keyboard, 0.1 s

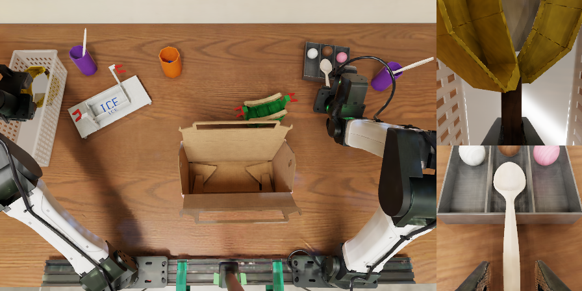R 329 744 425, 13 64 76, 99 -1 -15, 33. L -524 734 347, -6 98 21, 100 6 -2, 12. Camera 788, 1 94 33, 100 -1 0

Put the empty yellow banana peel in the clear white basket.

L> x12
